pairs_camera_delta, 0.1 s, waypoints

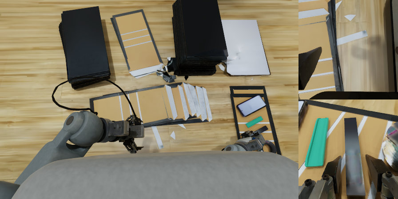R 602 203 930, 71 -17 68, 44 86 -25, 38. L -26 148 689, 52 23 82, 4 96 -29, 101. Camera 946, 3 -30 -95

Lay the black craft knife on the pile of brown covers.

R: position x=+1 y=+0 z=+0 rotation rx=-0.2 ry=+0.0 rz=-0.2 grip=+5 | L: position x=+0 y=+0 z=+0 rotation rx=+0.1 ry=+0.0 rz=+0.0 grip=+1
